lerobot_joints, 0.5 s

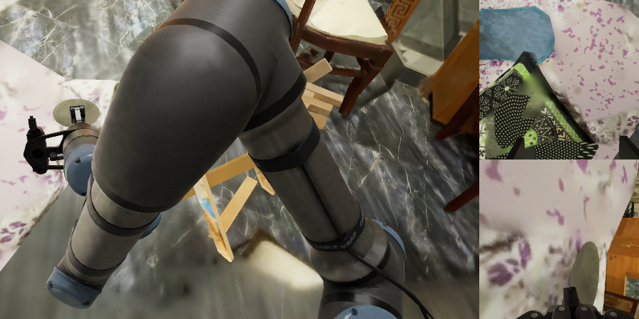R joints -42 -136 -120 29 50 -56, 638 -44 469, 83 -3 -56, 56 -2 83, 3. L joints -43 -53 -111 -85 71 41, 369 375 881, 47 3 -88, 3 -100 -1, 88. Camera -6 2 1169, 52 -41 -75, -37 -90 23
{"right_j1.pos": -41.5, "right_j2.pos": -135.8, "right_j3.pos": -119.6, "right_j4.pos": 28.7, "right_j5.pos": 50.2, "right_j6.pos": -56.4, "right_grip.pos": 3, "left_j1.pos": -43.3, "left_j2.pos": -52.7, "left_j3.pos": -111.3, "left_j4.pos": -84.9, "left_j5.pos": 71.2, "left_j6.pos": 40.9, "left_grip.pos": 100}

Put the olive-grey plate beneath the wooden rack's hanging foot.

{"right_j1.pos": -41.0, "right_j2.pos": -132.9, "right_j3.pos": -121.0, "right_j4.pos": 27.0, "right_j5.pos": 49.8, "right_j6.pos": -55.8, "right_grip.pos": 0, "left_j1.pos": -43.3, "left_j2.pos": -52.7, "left_j3.pos": -111.3, "left_j4.pos": -84.9, "left_j5.pos": 71.2, "left_j6.pos": 40.9, "left_grip.pos": 100}
